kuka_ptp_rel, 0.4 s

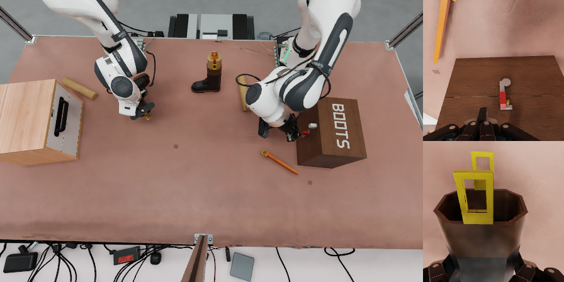R joints 4 11 23 -137 -9 119 -5, 332 -369 90, -37 -26 -89, 62 -78 -3, 75. L joints -28 21 -2 -113 45 107 43, 539 406 180, 11 70 -70, -99 14 -1, 0. Camera 836 32 936, -32 -1 -95, -2 100 0

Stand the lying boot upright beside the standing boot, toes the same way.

R: PTP_REL {A1 -0.46, A2 -0.75, A3 0.59, A4 2.66, A5 1.14, A6 1.50, A7 -10.62}
R: GRIP(35.6)
L: PTP_REL {A1 -1.45, A2 -0.40, A3 -1.39, A4 1.63, A5 4.67, A6 2.20, A7 5.41}
L: GRIP(0.0)
